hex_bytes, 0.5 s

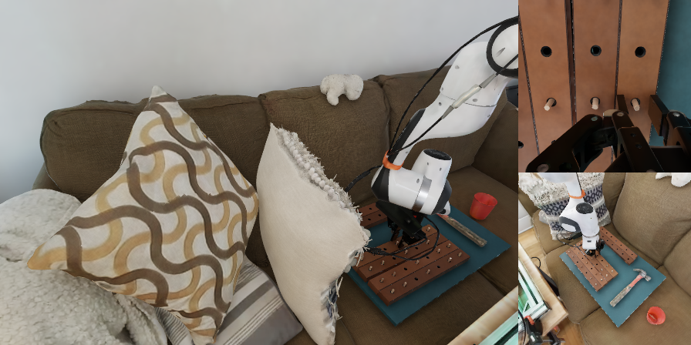R 493 795 708, 0 100 0, -47 0 88, 28. Camera 880, 3 60 80, 100 -5 0

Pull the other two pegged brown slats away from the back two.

7F68B53EB7FD81180211C
